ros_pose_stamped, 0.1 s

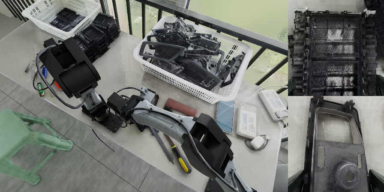R 131 156 24, 58 4 -82, 8 -100 1, 73. L 101 585 39, 21 45 -87, 95 -31 6, 88. Camera -114 2 695, 39 26 -88, 54 -84 -1
right_pose: {position: {x: 0.1313, y: 0.1560, z: 0.0244}, orientation: {x: -0.952, y: -0.039, z: -0.303, w: 0.007}}
right_gripper: {position: 0.0728}
left_pose: {position: {x: 0.1013, y: 0.5849, z: 0.0390}, orientation: {x: -0.778, y: -0.573, z: -0.225, w: 0.125}}
left_gripper: {position: 0.0883}

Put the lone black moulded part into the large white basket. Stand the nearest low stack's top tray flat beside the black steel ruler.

right_pose: {position: {x: 0.1313, y: 0.1561, z: 0.0255}, orientation: {x: -0.952, y: -0.042, z: -0.304, w: 0.007}}
right_gripper: {position: 0.0323}
left_pose: {position: {x: 0.1014, y: 0.5849, z: 0.0391}, orientation: {x: -0.778, y: -0.573, z: -0.225, w: 0.124}}
left_gripper: {position: 0.0469}
